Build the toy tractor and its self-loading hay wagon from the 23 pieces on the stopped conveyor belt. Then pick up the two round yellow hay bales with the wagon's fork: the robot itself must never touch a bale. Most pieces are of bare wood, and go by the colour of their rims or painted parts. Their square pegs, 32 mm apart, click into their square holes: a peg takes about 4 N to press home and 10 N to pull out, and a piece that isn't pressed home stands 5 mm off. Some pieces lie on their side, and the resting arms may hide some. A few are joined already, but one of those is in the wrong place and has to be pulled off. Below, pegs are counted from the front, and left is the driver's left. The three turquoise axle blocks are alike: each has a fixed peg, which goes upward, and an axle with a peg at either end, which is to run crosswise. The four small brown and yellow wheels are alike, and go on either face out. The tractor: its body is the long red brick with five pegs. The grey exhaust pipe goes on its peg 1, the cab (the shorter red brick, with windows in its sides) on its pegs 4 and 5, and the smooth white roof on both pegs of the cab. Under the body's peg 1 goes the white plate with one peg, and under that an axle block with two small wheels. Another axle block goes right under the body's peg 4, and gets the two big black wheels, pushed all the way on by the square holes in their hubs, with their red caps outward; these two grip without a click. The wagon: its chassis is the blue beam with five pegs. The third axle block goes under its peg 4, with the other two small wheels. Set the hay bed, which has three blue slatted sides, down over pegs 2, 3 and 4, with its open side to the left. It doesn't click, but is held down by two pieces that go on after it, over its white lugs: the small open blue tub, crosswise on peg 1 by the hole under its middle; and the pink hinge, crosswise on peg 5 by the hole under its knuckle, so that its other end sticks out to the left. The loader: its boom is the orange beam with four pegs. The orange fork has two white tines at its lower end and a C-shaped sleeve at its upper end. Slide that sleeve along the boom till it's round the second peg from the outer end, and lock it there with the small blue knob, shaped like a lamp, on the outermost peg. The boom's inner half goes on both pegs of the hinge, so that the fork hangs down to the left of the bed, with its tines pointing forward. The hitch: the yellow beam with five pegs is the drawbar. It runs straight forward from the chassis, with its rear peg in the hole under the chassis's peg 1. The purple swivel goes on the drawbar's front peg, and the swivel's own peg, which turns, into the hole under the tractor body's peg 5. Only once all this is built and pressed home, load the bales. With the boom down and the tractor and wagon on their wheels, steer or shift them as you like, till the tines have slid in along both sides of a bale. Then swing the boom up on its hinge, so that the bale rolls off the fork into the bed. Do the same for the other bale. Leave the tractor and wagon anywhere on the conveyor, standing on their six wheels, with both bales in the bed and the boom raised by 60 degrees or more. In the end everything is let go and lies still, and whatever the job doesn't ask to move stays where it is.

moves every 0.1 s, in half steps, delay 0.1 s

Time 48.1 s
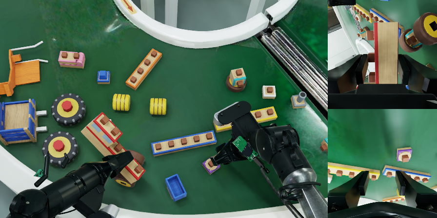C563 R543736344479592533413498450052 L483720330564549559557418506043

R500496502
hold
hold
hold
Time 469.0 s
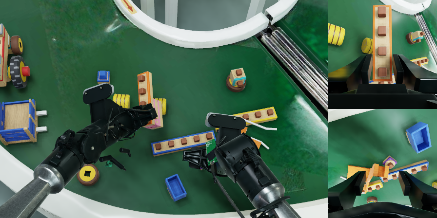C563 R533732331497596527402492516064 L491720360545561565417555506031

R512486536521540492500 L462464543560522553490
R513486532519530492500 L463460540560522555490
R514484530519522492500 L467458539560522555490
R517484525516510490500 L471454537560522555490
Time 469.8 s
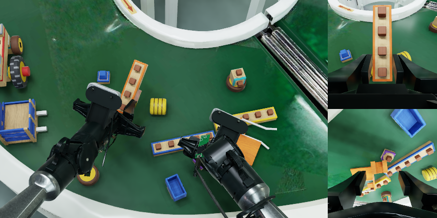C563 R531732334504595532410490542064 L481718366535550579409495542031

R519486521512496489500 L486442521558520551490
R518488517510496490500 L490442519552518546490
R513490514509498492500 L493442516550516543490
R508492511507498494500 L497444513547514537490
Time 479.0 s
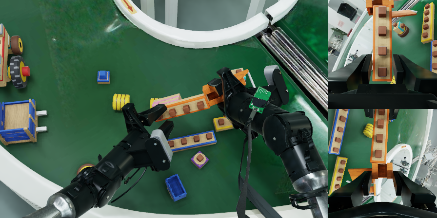C563 R531700359461567563457426552041 L506709352558528577463425555031

R488514474494498499490 L497492507
R483508475496496501490 L497498505
R477500476 L496504503498498498490
R478508480496496501490 L495498505
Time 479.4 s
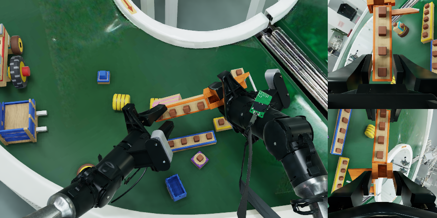C563 R531700357461567564457426552041 L506709352558528577464424554031

R479516480494496499490 L493494507499496496490
R489528484491496498490 L496482509503496493490
R496540489489496496490 L498468509506496491490
R489534484489496496490 L498474509504496491490
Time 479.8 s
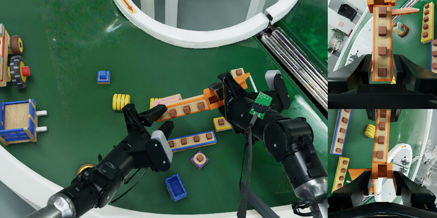C563 R531700357461566564457426552041 L506709352558527577464424554031

R480526482491498498490 L498478509502496491490
R472520481496504501490 L503482504503500493490
R467516480499510504490 L508486498501502496490
R469514488501514506490 L508490498
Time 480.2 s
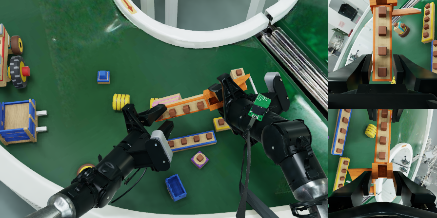C563 R531701357463566566459425552041 L506709352558527577463424554031

R473514497503514505490 L506492499502502498490
R458518496501510504490 L506492499
R445522493 L508490498
R437526491 L511488496
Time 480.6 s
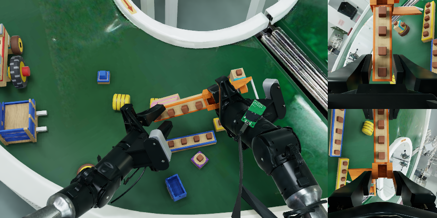C563 R530701357468564570464423553041 L505710353557528577462425555031

R426530489496496503490 L513486495
R420532486497494505490 L515484495504504499490
R415530483497492505490 L519480494506506499490
R412528481497492505490 L525476493506506499490
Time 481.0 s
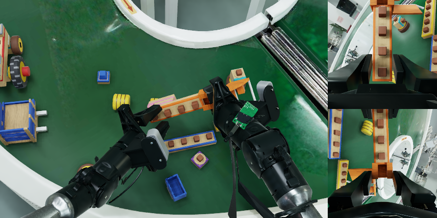C563 R528703358471563572465423554041 L503712353555530578462426555031

R414524479497490505490 L527472492508508498490
R416520477497492507490 L531468490510510498490
R415516473500492508490 L534462489511510496490
R415516473498490509490 L535460491511510496490
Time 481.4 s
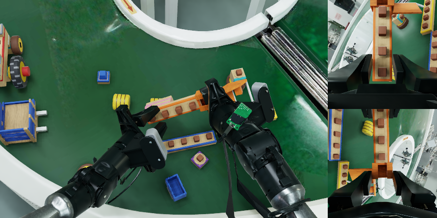C563 R527705358474564572465424554041 L502713353554532578462427556031

R417516474495484507490 L535460491513510495490
R423514475495486507490 L533462491511510496490
R428510478497486507490 L533464491511510496490
R430510480497488507490 L533464491511510496490
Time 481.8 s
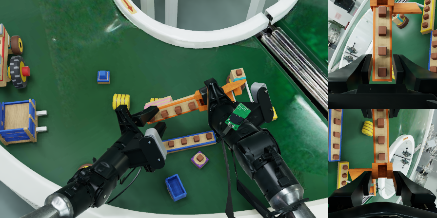C563 R526706358473564572465424554041 L502714353554532578462427556031

R433508481497490507490 L531466494509508496490
R437508482497490507490 L529468494509508496490
R437508482497490507490 L529468494509508496490
R437508480499490506490 L529468494509508496490
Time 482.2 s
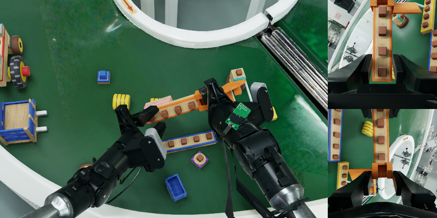C563 R526706358473564572465424554041 L502714353554532578462427556031

R437508480499490506490 L529468494509508496490
R437508480497490507490 L529466494509508496490
R437508480497490507490 L529468494509508496490
R437508480499490506490 L529468492509508496490
R437508480499490506490 L529468492509508496490
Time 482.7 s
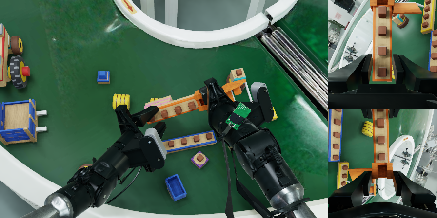C563 R526706358473564572465424554041 L502714353554532578462427556031

R437508480497490507490 L529468494509508496490
R441506482497492507490 L529466494509508496490
R447504482499492506490 L529466494509508496490
R462498483499492506490 L529468494509508496490
R474494485499492504490 L529468494509508496490
R487488486499492504490 L529466494509508496490
R500484488499492504490 L529468494509508496490
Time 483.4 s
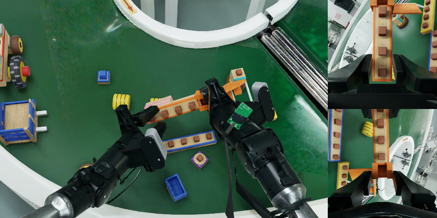C563 R527705358472564572465424554041 L502713353554531578462427556030

R510484490499494504490 L525472493507508496490
R515486493 L519480494506506499490
R507496494 L511490496
R507500496 L504496497
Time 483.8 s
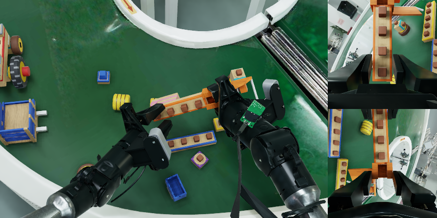C563 R530701357468563571466422553041 L506709353557528577462426555030

R510500498
R512500500
R513500501 L496504501
R513506503498498502490 L494506501
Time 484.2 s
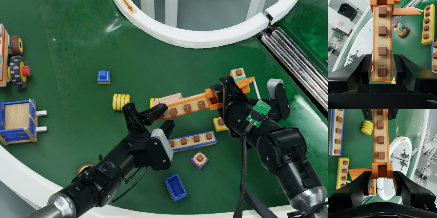C563 R532700357467563570466423553041 L507709352558527577463425555030

R513510505498498509490 L492506502
R511516506497498513490 L491504504
R511518506497498515490 L489504504
R507516505499498513490 L491504504
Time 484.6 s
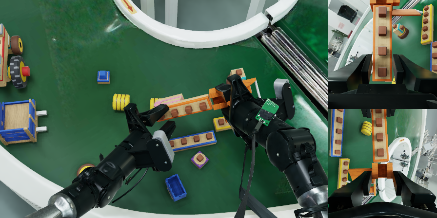C563 R534701357462562569470422554041 L507709352559527576464424554030

R503512504499498506490 L493504504
R500508502 L494504501
R500506502 L494504501
R500506502 L496504501
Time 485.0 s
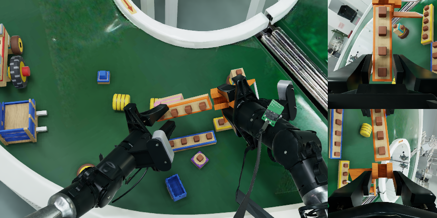C563 R534702357459560568473420554041 L507709352559527576464424554030

R500508502 L498504500
R500506502
R500506502
R500506500
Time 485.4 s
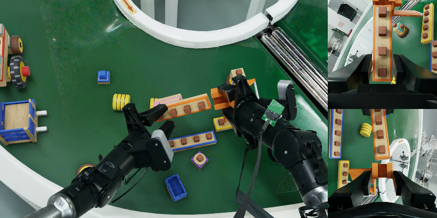C563 R534702357459560569473420554041 L507709352558528577464425555031

R500506500
R500506502
R500504500
R498504500
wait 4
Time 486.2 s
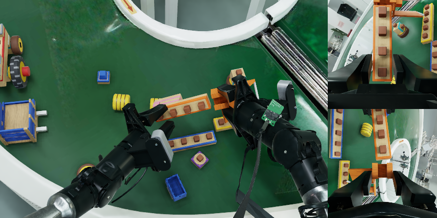C563 R534702358459561568473421554041 L507709352558528577464425555030

hold
R496502499505500503490 L498502500
R491504498509500506490
R487504495509500504490 L500500500
R482496493507498503490 L502498500
R480486492505498503490
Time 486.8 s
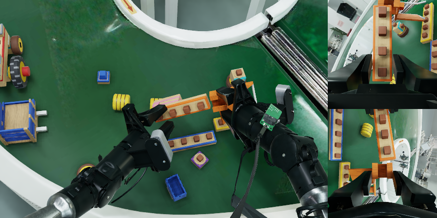C563 R534705358458558570475419553041 L506709352558528577463425555030

R484480491 L504498499
R488482492
R490484492
R486478491 L504502497
